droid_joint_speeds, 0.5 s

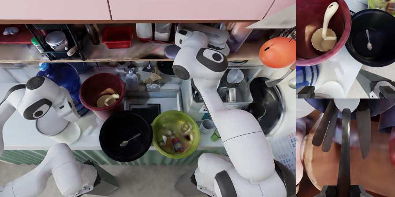R joints -64 -32 26 -115 -77 143 -50, 502 -256 771, 89 -45 6, 46 89 -5, 16. L joints 0 -79 40 -153 36 92 65, 288 377 406, 10 -18 -98, -86 -50 0, 78. Camera -135 -12 1233, 51 0 -86, 0 -100 0

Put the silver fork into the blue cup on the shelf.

[0.02, 0.01, -0.01, 0.01, 0.02, -0.02, -0.03, 0.61, 0.00, 0.00, 0.00, 0.00, 0.00, 0.00, 0.00, 0.00]
